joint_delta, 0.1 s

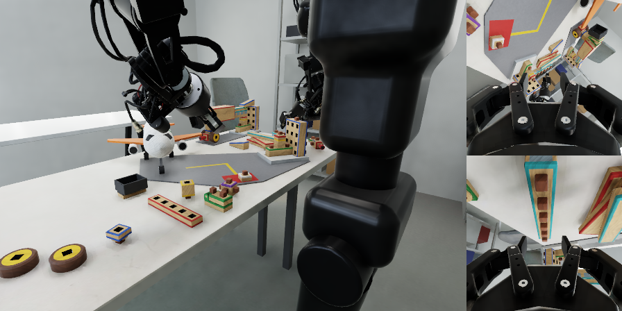R joints 89 -3 -103 86 -137 27 -28, 422 -450 80, 63 -33 -70, 46 89 0, 56. L joints -80 56 41 -106 -26 -28 -13, 319 134 193, 37 -80 -47, 79 0 61, 50. Camera -131 587 296, 62 -73 -29, -77 -64 0

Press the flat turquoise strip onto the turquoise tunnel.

R490501495485496491498501 L500500500500500500500501
